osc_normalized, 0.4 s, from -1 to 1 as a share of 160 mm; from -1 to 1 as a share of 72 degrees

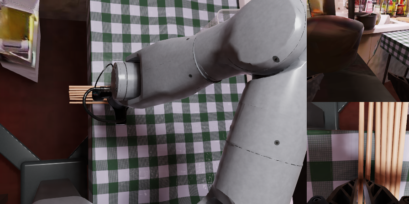R 278 -156 14, 0 0 -100, 100 -2 0, 5. L 244 398 178, 88 -37 -30, -38 -92 3, 83. Camera 150 14 857, 14 -32 -94, -6 -95 31

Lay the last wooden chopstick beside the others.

[-0.007, 0.003, -0.001, -0.002, 0.001, 0.004, 0.52, 0.000, 0.000, 0.000, 0.000, 0.000, 0.000, -1.00]
